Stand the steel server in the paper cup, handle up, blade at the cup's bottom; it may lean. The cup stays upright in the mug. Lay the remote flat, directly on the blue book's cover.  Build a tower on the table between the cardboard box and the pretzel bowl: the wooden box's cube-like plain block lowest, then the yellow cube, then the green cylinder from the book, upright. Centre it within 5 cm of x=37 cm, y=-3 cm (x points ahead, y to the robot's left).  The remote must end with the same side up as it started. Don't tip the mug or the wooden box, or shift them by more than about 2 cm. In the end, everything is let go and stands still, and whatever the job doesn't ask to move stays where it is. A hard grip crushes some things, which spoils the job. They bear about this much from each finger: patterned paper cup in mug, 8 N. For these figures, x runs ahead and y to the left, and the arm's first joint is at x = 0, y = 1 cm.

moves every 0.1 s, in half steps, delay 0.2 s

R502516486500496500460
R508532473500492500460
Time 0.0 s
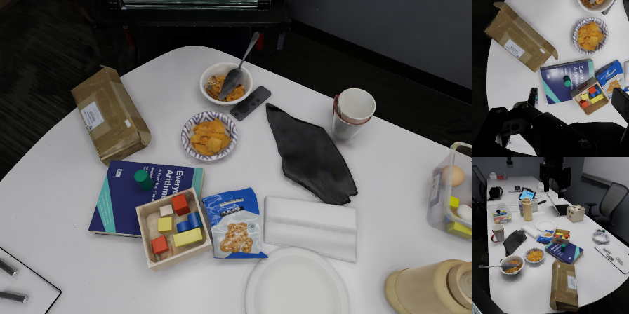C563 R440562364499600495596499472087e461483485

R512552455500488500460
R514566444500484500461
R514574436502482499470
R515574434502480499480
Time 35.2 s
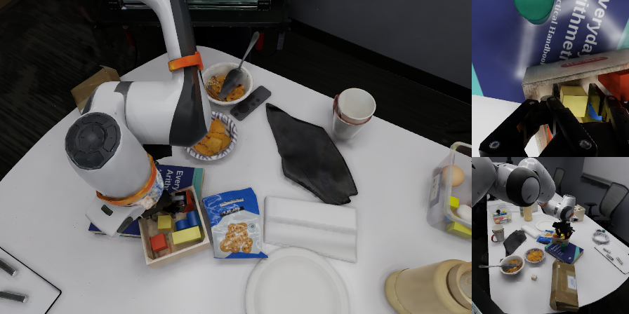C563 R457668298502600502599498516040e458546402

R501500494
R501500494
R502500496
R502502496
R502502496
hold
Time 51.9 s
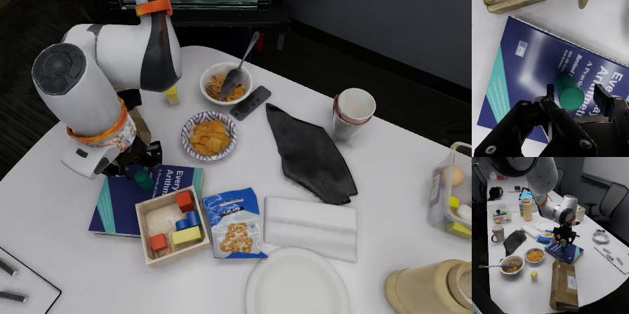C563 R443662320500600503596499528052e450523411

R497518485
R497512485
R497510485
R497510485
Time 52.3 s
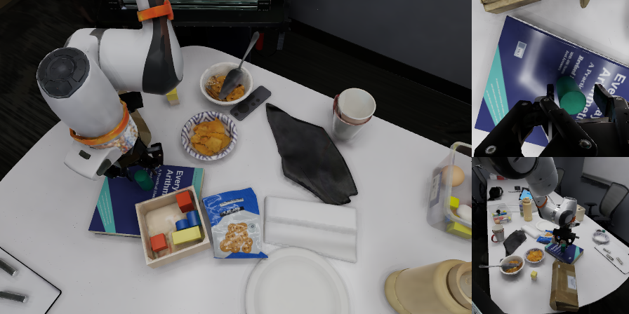C563 R443663320500600502596499528052e450524411

R497510485
R498510487
R499508491
R498504494
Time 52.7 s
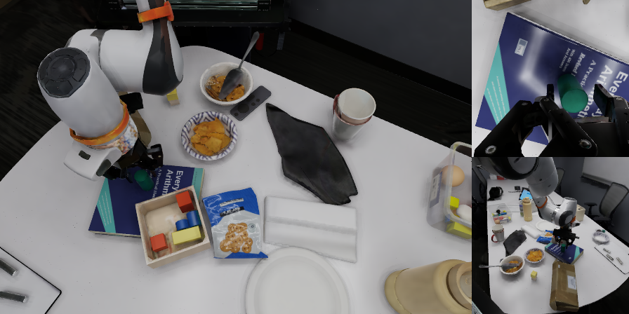C563 R443664319500600501596500528052e450524411

R499500496
R499498496
hold
hold
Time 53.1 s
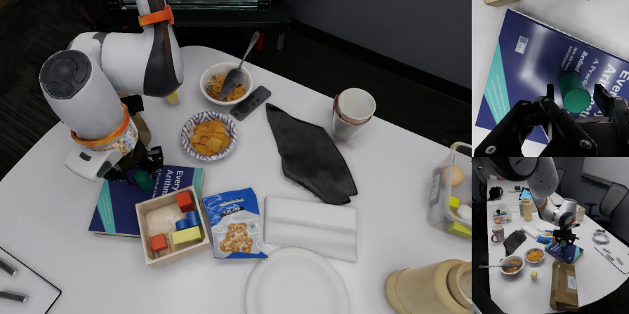C563 R443665318500600500596500528052e450525410

hold
hold
hold
R501500502503500500460
R501500502503500500460
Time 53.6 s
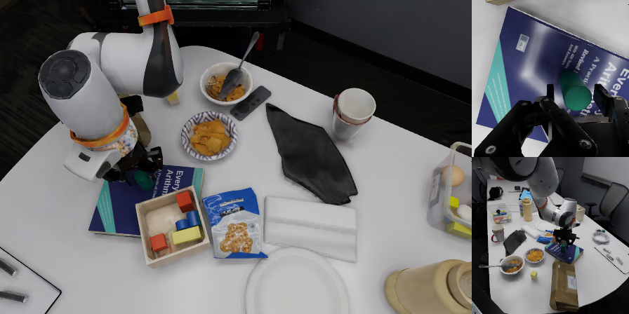C563 R443665318500600499596500528052e450525410

R501500502503500500460
R501500504503500500461
R501500504502500499469
R501500504502500499469
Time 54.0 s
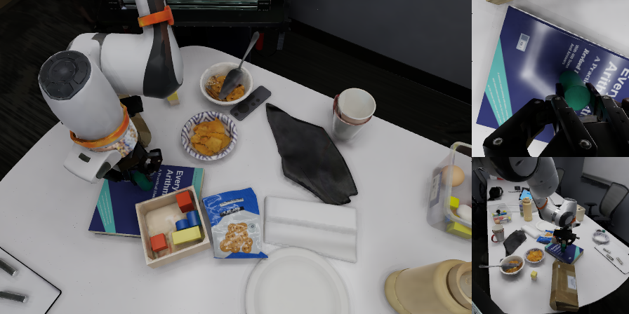C563 R443665318500600500596500528031e450525410

R501500504502500499469
hold
hold
hold
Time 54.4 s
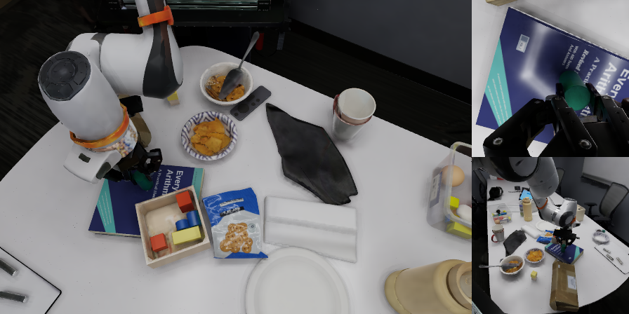C563 R443665318500600500596500528031e450525410

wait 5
R501474502
R503448500
R502408510
R505374521
R511384551
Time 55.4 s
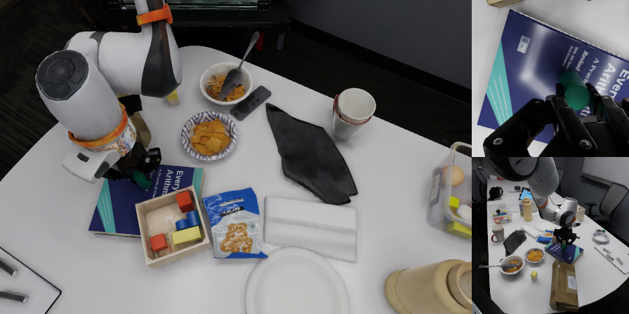C563 R442662318500600501596500528031e450523412

R514408580
R518446607
R519472618
R520486616
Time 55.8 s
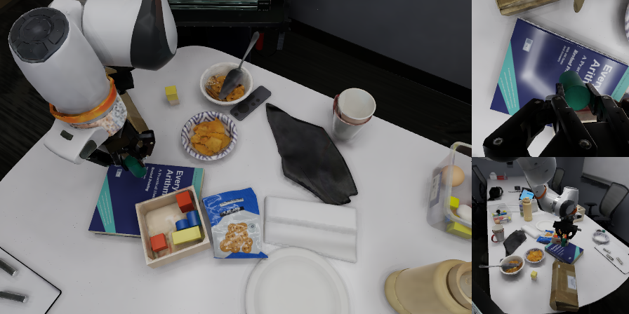C563 R443649322500600501596500528031e451514417

R519488611494500499490
R518486609493500500490
R518484607493500500490
R517480605492502499490
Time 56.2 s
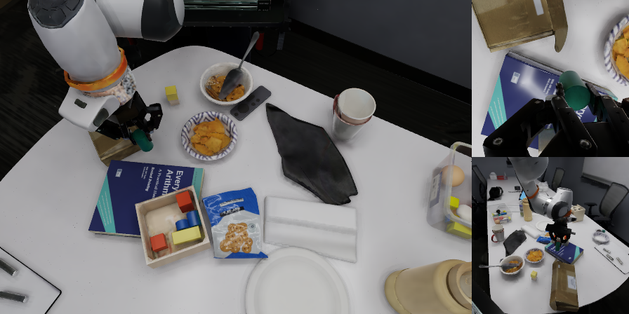C563 R445649340500600504596499529031e452505425

R516480603492502499490
R515480602490502500490
R515480602490500500490
R515480602490500500490
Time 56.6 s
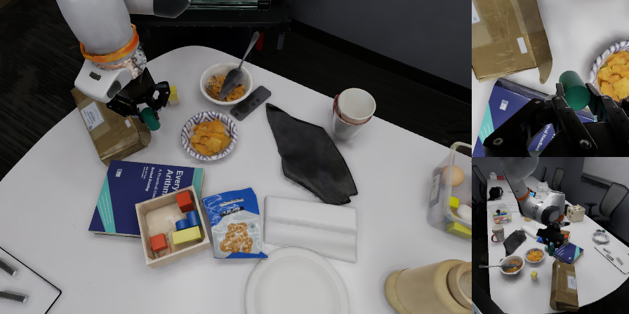C563 R447650355500600504596499528031e453500432

R515478602493500500490
R514478600493500500490
R511478597490500500490
R512486594490500500490
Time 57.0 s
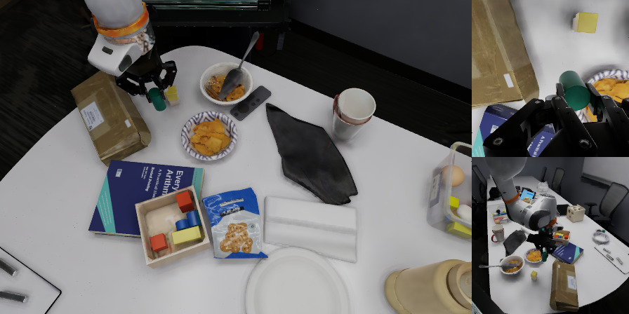C563 R449650370500600505596499529031e455495439

R510494588490500500490
R507494563490500500490
R504506541490500500490
R502514523491498501490
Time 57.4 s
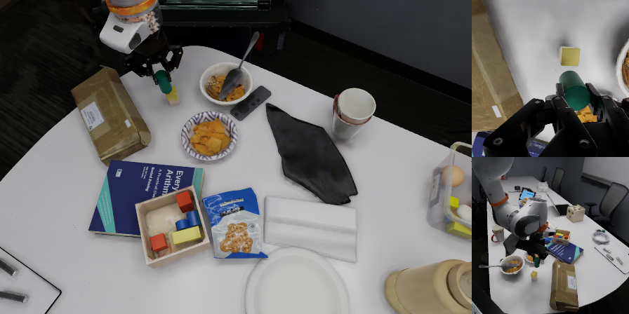C563 R451652384500600504596499528031e456492444

R499520516491498501490
R499522508491498501490
R497524502491498501490
R498522497491498501490
